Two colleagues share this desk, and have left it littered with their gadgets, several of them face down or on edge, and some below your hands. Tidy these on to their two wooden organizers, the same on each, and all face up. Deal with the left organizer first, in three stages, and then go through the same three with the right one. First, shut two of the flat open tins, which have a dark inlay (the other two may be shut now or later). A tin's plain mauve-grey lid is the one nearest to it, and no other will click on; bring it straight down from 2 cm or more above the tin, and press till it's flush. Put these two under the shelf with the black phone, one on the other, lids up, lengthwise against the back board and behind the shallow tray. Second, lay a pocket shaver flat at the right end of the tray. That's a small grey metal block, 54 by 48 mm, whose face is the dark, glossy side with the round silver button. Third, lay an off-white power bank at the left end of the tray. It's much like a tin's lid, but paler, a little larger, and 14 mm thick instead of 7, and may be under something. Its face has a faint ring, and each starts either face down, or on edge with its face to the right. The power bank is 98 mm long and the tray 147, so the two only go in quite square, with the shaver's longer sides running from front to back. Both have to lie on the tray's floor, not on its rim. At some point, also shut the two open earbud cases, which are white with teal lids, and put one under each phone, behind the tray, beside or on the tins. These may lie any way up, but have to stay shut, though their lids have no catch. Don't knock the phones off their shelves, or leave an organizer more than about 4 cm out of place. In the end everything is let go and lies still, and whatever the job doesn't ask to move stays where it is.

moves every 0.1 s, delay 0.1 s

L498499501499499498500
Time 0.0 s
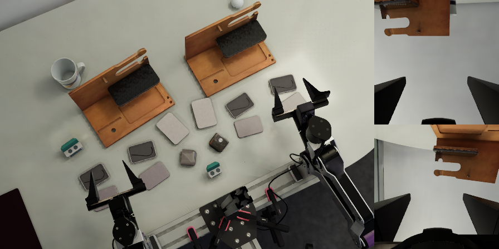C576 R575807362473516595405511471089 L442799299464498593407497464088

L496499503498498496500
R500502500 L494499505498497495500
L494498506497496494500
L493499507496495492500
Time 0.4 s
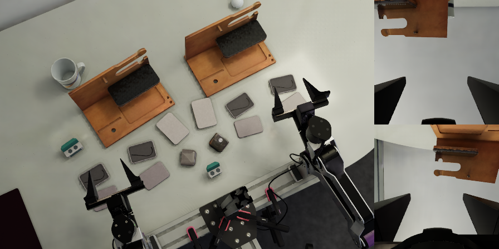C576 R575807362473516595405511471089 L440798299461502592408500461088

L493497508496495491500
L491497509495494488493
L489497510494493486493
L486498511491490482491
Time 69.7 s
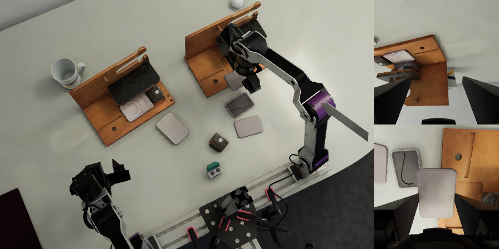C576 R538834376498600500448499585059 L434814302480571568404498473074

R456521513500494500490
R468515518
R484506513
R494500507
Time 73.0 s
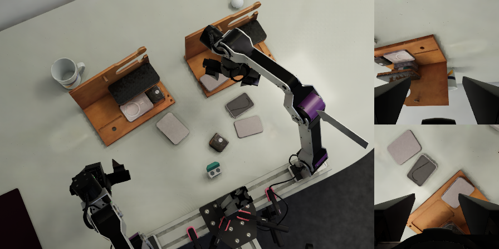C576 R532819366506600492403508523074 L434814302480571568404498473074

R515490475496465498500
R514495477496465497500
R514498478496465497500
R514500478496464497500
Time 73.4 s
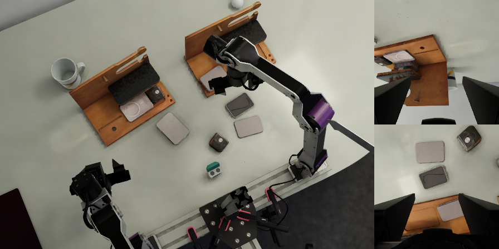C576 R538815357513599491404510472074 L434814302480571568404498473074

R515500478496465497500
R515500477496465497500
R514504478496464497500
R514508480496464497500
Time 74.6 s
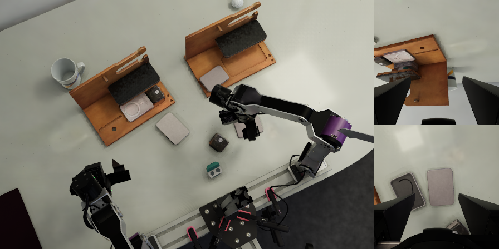C576 R548839342524597508521503402074 L434814302480571568404498473074

R505523497499496498500
R504510498
R502503499
hold
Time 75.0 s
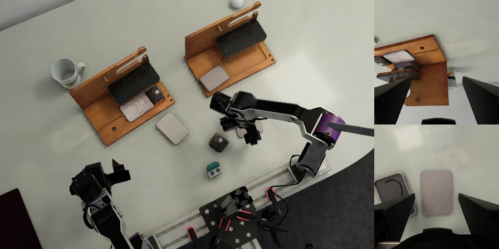C576 R550846341526596507526500403074 L434814302480571568404498473074

hold
R500510500
R500517500
R501519499
R502519498
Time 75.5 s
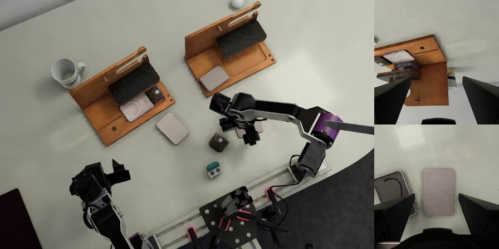C576 R549850341525597508526502403074 L434814302480571568404498473074

R502512499499499499496
R502506499
R502503499500500499460
R502503499500500499460
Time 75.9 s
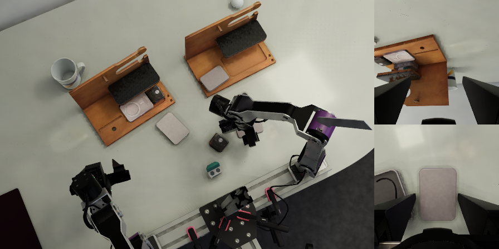C576 R549853341525596508527501404065 L434814302480571568404498473074

R501503501500500499460
R501503501500500499460
R501489501500500499460
R501476501
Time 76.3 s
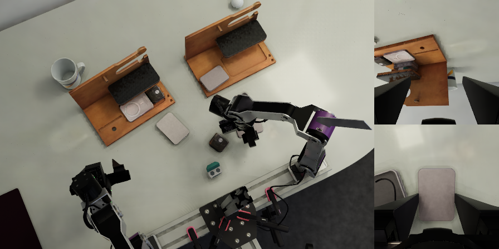C576 R549853340526596508527500404059 L434814302480571568404498473074

R498472509500494500490
R493473520501488503490
R491482534501483502490
R489489544501479501490
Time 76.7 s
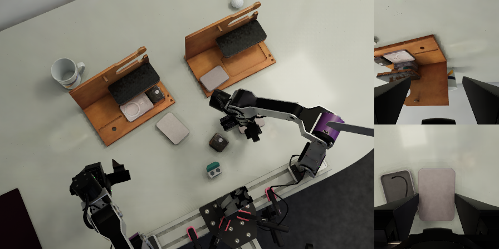C576 R549845344526596510540499409059 L434814302480571568404498473074

R484498541501487501490
R482505533501495501490
R488505518
R495502507
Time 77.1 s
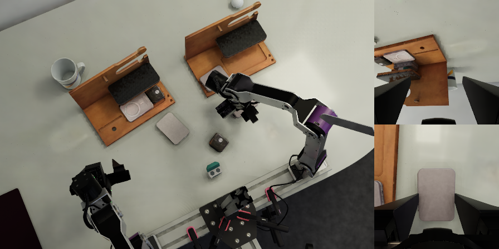C576 R543844358522596516556501417059 L434814302480571568404498473074

R499499502
R499498502
R500498502
R500498501
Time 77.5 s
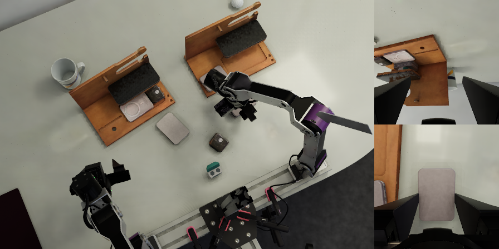C576 R542845359522596516556501417059 L434814302480571568404498473074

R500498501
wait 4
R500508500
R500515500
R500518500
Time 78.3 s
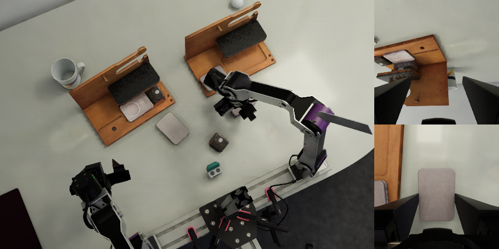C576 R542845359522596517556502417059 L434814302480571568404498473074

R503518498
R503516498
R502514499
R502510499
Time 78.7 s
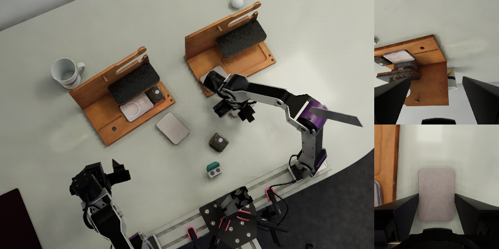C576 R542850359522596517556502417059 L434814302480571568404498473074

R502507498
R502504498
R502504498
R502504498
R502504498
R502504498
R502504498
R501491499
R501478499
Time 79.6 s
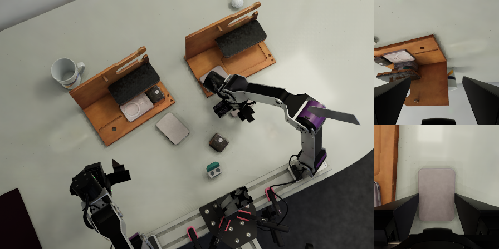C576 R542851360522596517556502417059 L434814302480571568404498473074

R493462507
R482452517502499503490
R473456526503499504490
R469463530502499503490
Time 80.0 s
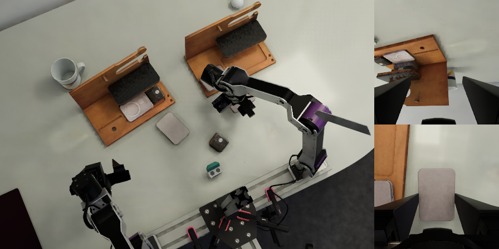C576 R540840362524596515556499417059 L434814302480571568404498473074

R466477534
R466488535500499500490
R467501534500498500490
R469509532
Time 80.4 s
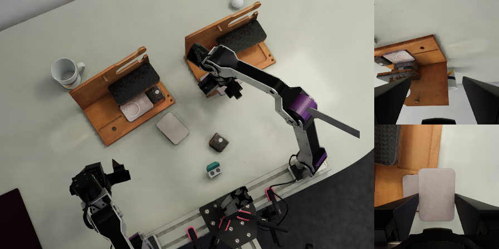C576 R528831374522596517558501418059 L434814302480571568404498473074

R479517522
R487521514
R494513506
R497504503
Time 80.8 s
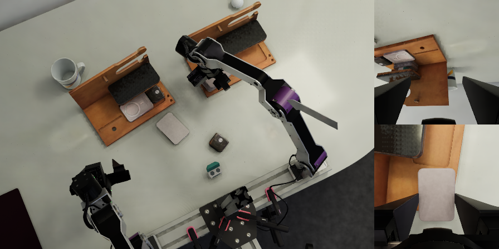C576 R521838381523596516558500419059 L434814302480571568404498473074

R498497502
R498495502
R498495502
R498495502
R499496501
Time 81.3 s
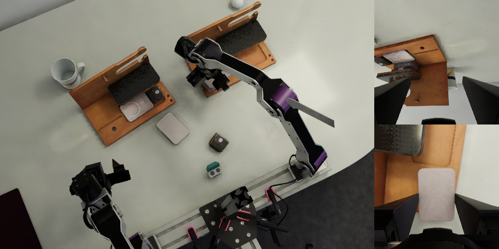C576 R521839381523596516558499419059 L434814302480571568404498473074

R499498501
hold
hold
hold
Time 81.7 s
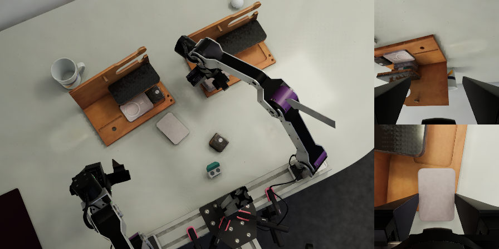C576 R521839382522596517558500419059 L434814302480571568404498473074

hold
R500509500
R500518500
R502519499
R503517497
R503511498499499499514
